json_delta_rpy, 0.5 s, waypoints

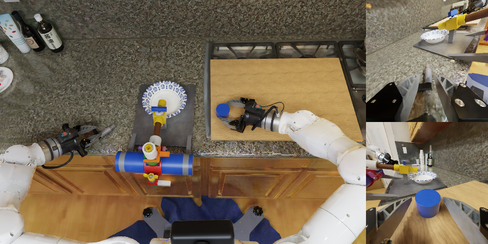R 561 -103 79, 41 87 -26, 90 -43 0, 69. L 504 407 52, 61 -62 -49, -77 -60 -19, 33. Camera -12 0 1031, 49 6 -87, 0 -100 -7

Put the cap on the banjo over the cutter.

{"right": {"position": {"x": 3.4, "y": 5.7, "z": -1.8}, "rotation": {"roll": 0.0, "pitch": -0.1, "yaw": 0.1}, "grip": 0.83}, "left": {"position": {"x": 0.0, "y": -0.1, "z": 0.1}, "rotation": {"roll": 0.0, "pitch": 0.1, "yaw": 0.1}}}
